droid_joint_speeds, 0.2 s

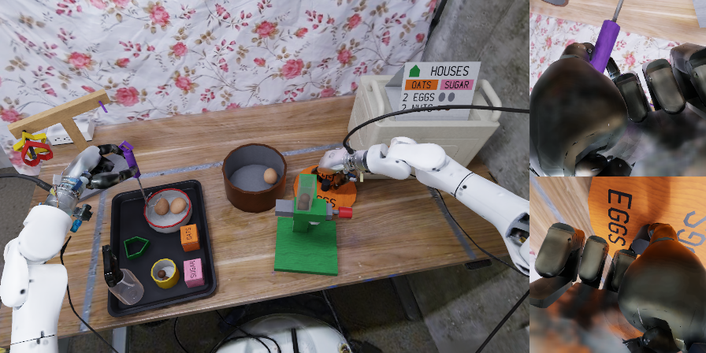R joints -10 -51 -60 -78 -43 24 21, 626 -192 34, 0 0 -100, -85 -53 0, 23, tips 2 -155 238, 2 -189 240, 9 -149 145, 31 -152 139, 49 -153 126. L joints 58 37 -14 -104 10 5 -29, 613 332 252, 35 -75 -56, 90 43 -2, 17, tips -31 158 223, -31 187 222, -17 158 128, 3 162 122, 21 171 111. Camera 48 100 885, 60 -10 -80, -16 -99 0

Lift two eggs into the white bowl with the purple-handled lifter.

[0.00, 0.00, 0.00, 0.00, 0.00, 0.00, 0.00, 1.00, 0.000, 0.000, 0.000, 0.000, 0.000, 0.000, 0.000, 0.000, 0.000, 0.000, 0.000, 0.000, 0.000, 0.000, 0.000, -0.07, -0.33, 0.31, -0.49, 0.56, 1.13, 0.60, 1.00, 0.000, 0.000, 0.000, 0.000, 0.000, 0.000, 0.000, 0.000, 0.000, 0.000, 0.000, 0.000, 0.000, 0.000, 0.000]
